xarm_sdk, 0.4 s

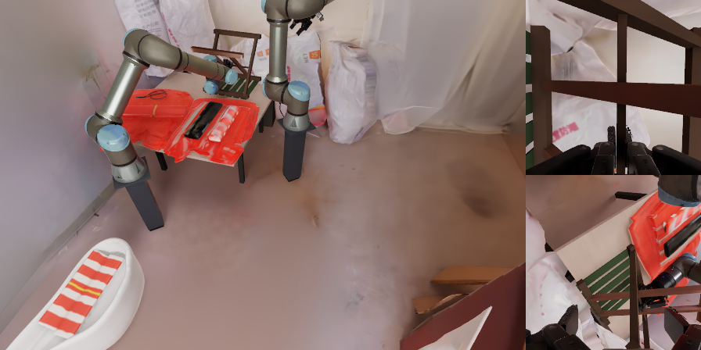R 392 -627 777, 15 66 -74, -36 73 58, 87. L 546 -277 587, 74 -67 0, -1 0 100, 9. Camera -1121 272 1372, 63 -29 -72, -42 -91 -1
right.set_servo_cartesian([391.7, -627.2, 776.9, 142.1, 20.1, -168.8])
right.set_gripper_position(846)
left.set_servo_cartesian([545.7, -276.9, 586.9, 89.7, -0.2, 47.6])
left.set_gripper_position(90)

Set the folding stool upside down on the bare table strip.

right.set_servo_cartesian([391.6, -627.3, 776.8, 142.1, 20.1, -168.8])
right.set_gripper_position(850)
left.set_servo_cartesian([545.7, -276.8, 581.1, 89.7, -0.2, 47.6])
left.set_gripper_position(0)
